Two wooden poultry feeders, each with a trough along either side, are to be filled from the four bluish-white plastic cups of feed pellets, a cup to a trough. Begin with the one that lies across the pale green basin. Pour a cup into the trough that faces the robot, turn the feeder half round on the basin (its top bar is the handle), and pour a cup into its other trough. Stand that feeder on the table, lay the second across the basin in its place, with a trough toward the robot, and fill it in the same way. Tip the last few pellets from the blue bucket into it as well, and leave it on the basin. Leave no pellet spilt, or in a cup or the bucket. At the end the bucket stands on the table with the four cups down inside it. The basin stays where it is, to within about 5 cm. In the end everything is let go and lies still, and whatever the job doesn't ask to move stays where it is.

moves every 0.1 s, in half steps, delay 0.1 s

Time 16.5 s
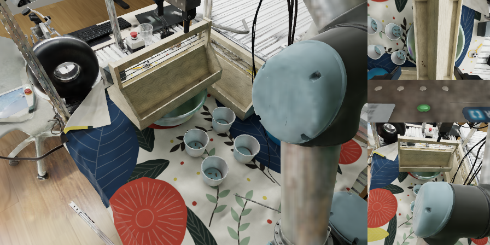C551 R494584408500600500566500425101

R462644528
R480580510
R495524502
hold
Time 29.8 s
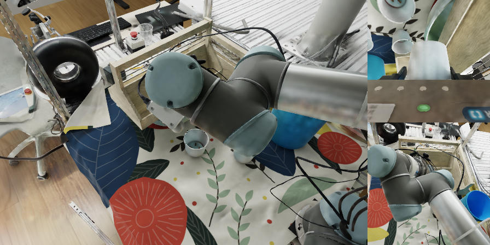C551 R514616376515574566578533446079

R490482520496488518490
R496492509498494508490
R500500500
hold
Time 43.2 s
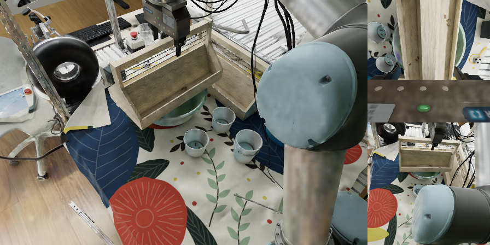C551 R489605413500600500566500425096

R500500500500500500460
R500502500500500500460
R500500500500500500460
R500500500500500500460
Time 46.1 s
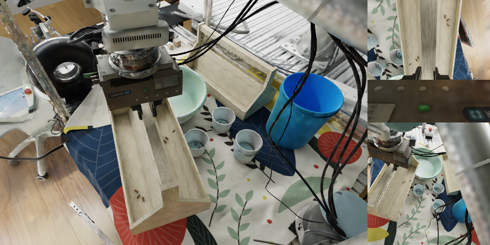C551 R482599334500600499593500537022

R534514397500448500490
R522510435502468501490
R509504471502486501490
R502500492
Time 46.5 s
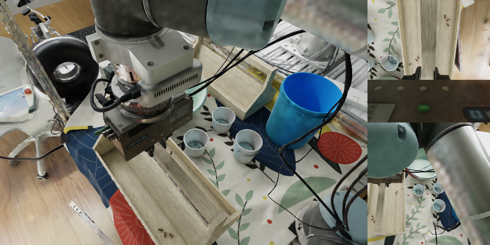C551 R487602316500600500578500563022

hold
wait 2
R497530501
R495602502
R499670502
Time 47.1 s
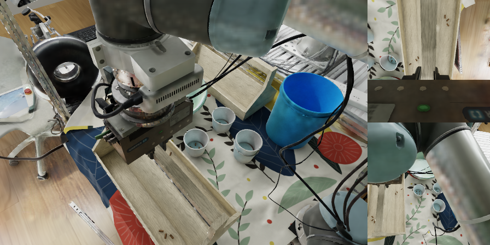C551 R487605316500600500577500564022

R506662496
R506588496
R503522499
hold
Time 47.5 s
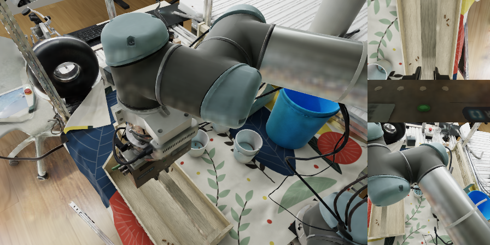C551 R487628316500600500577500564022

hold
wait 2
R500500500500500500540
R500500500500500500540
R500476500500500500540
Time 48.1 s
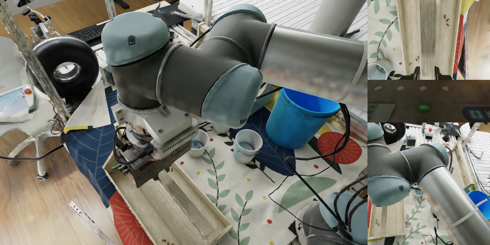C551 R487628316500600500577500564037

R501454503500500500523
R509434518500500500509
R518434536
R521442544
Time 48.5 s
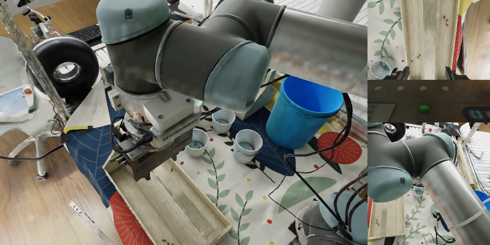C551 R488620318500600500577500564069

R519452538
R512476521
R506490510
hold
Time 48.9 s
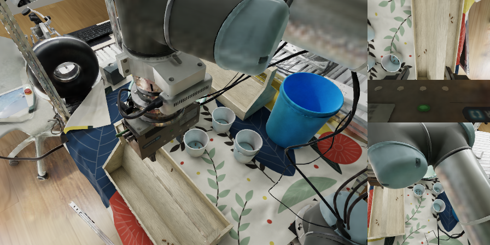C551 R491612324500600500577500564070

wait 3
R498502513
R495500547
R493498601
R497496658
R511498707
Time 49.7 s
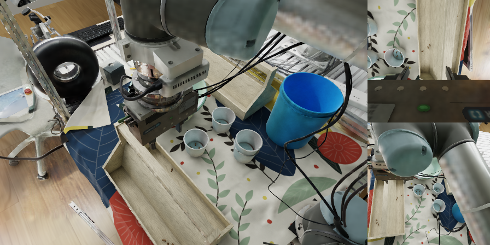C551 R491612335500600500577500564070

R533502745
R566506769500502500500
R600510781
R635516782
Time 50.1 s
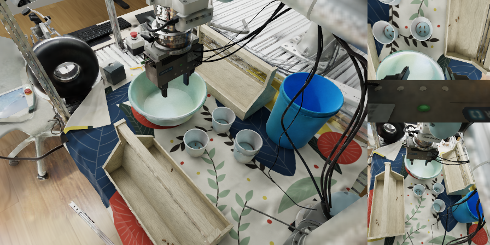C551 R498612378500600500578500563070

R596512679
R613516666
R635518663
R686526707498502499500
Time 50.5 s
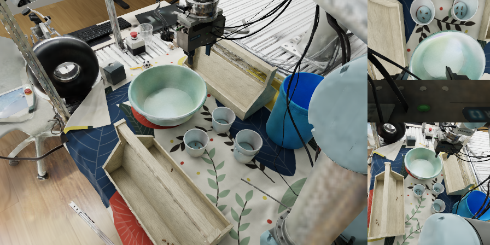C551 R518614415500600501578500563070

R672526663
R641522617
R593516569
R543508530
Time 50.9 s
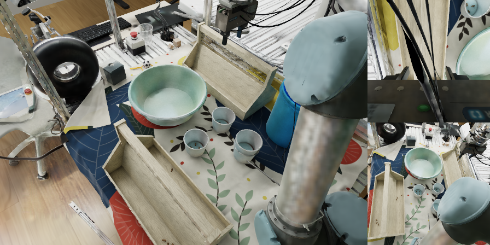C551 R547618443500600500578500562070

R509504509
hold
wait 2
R499524502
R499564502
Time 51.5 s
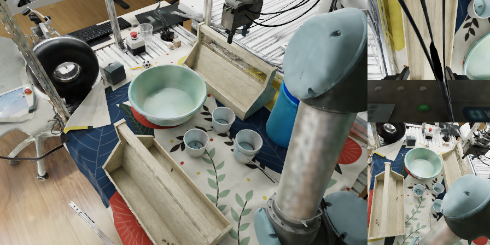C551 R551619445500600500578500562070

R500582500
R501554498
R501514498
hold
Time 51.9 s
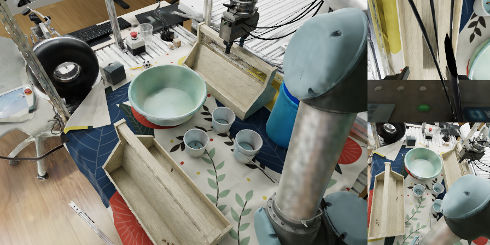C551 R551630445500600499578500562070

hold
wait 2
R500498500500500500460
R500500500500500500460
R500500500500500500460
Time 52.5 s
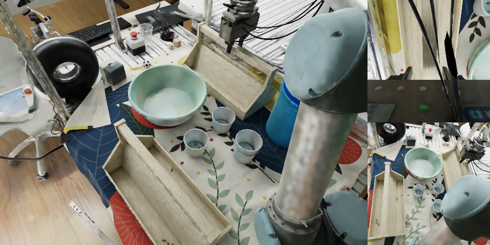C551 R551629445500600500578500562048

R500500500500500500463
R500500500500500500475
R500500500500500500480
R500500500500500500480
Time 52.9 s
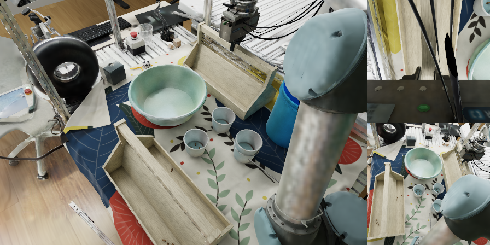C551 R551629445500600500578500562022

R500500500500500500479
R498470499
R498438499
R492400498500516500490
R484386497500530500490
R470386492500542500490
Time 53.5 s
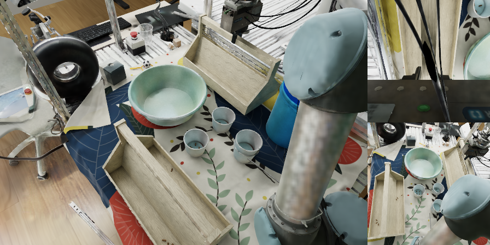C551 R550618445500600499581500558022

R460396490502542501490
R450408485502544501490
R446412483500544500490
R441420480500542500490
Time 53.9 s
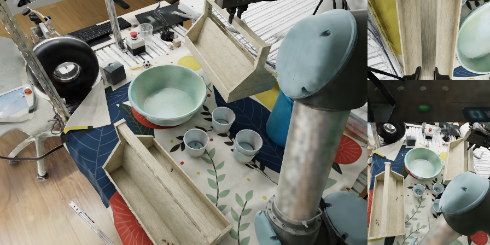C551 R544599442500600500594500534022

R441424480500542500490
R445440480500536500490
R452452484500530500490
R471476491500516500490
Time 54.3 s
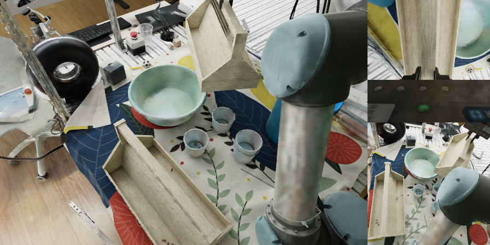C551 R534586439500600500599500510022

R487490498500506500490
hold
hold
hold
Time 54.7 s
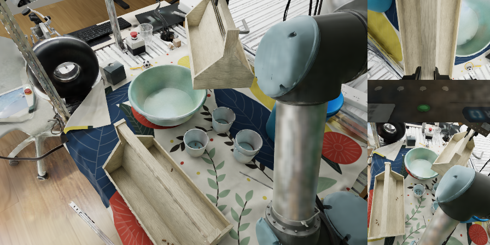C551 R531584438500600500600500506022

hold
R496502500500502500490
R488504497500506500490
R475508492500514500490
R462514486500520500490
R450518480502528501490
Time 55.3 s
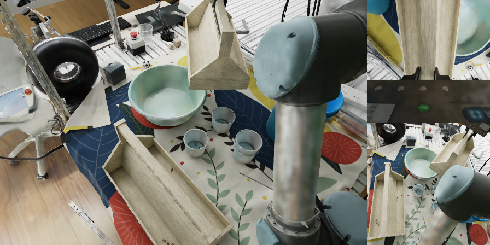C551 R529585438500600499600500500022

R440520473502532501490
R432522470502538501490
R428524465500540500490
R426528460500544500490
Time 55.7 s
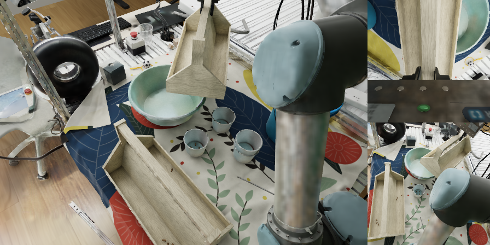C551 R518589433500600500598500480022

R422530454500544500490
R423532452502544501490
R426530451502544501490
R431530449502542501490
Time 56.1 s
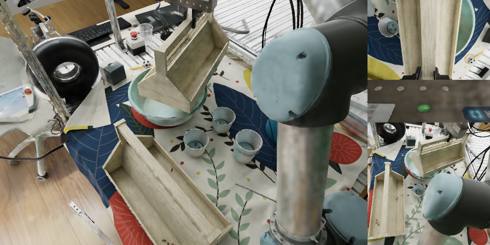C551 R505596426500600500588500453022

R438528450500540500490
R443526453500536500490
R451522459500532500490
R460518463500526500490
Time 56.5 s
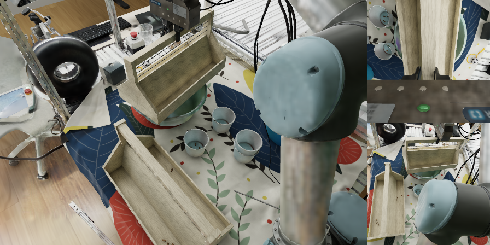C551 R494601417500600500574500433022

R472512471500518500490
R481506480502512501490
R491500491
R497498496
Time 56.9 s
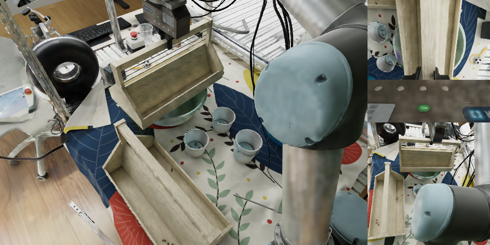C551 R489604413500600500566500425022

hold
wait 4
R499498497500500500540
R498498499500500500540
R500484500500500500540
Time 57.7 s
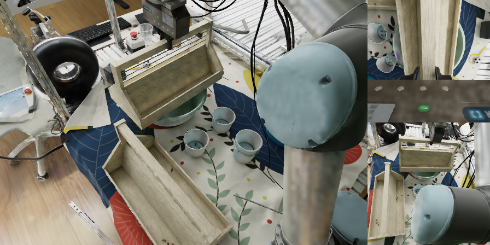C551 R489604413500600500566500425037

R500470500498500499540
R500468500504496500540
R500480500511492501528
R504486495523484502511
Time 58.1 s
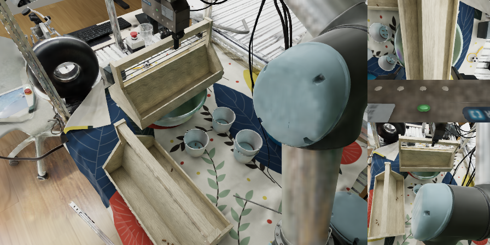C551 R489598413500600502567502426096

R505482494531480504500
R510482489535476506500
R510480489535476506500
R511480486533476505500
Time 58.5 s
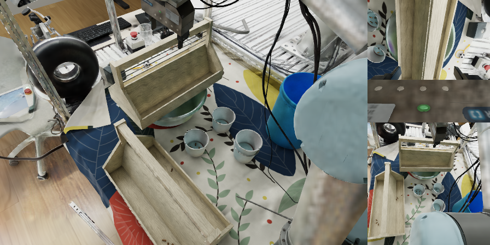C551 R490595412495598521575517436102

R512478484536478504500
R513476482536478504500
R514476480536478504500
R514474480533478505500
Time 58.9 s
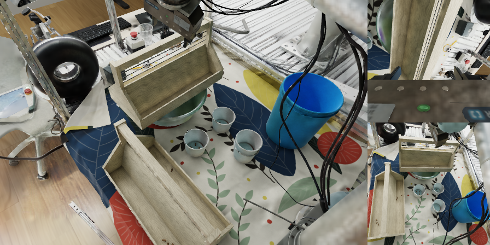C551 R492591409488591541582532453102

R516476481531478504500
R512480484527482504500
R511484486523484502500
R507492490513492502500
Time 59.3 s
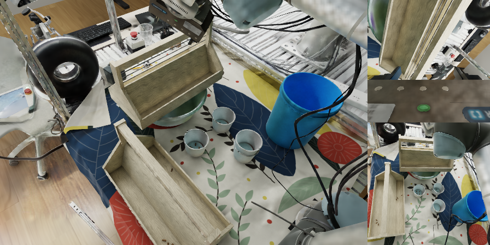C551 R495586406480581555586542471102

R504498495504496500500
hold
R499504502
hold
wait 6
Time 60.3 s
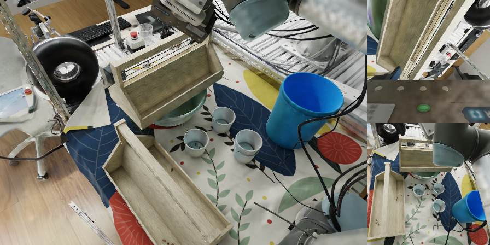C551 R495585405478579558587543475102

hold
R498508495501498498500
R496528480503494495500
R495558460505488489500
R497586437508482484500
R501608419510478478500
R509626402512474475500
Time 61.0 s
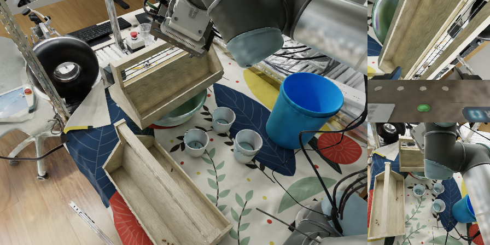C551 R495597398479578558591537483102

R520638390515470474500
R533644381515468474500
R547644379517468475500
R559638382517470475500
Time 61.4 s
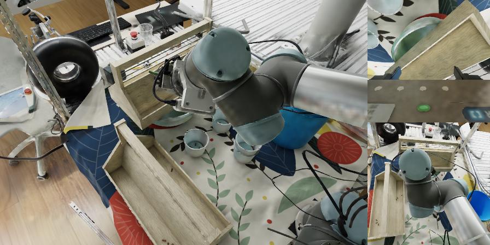C551 R499622378481577561598522503102

R566626390516472477500
R568608404513474477500
R565588420511478481500
R555566440510482485500
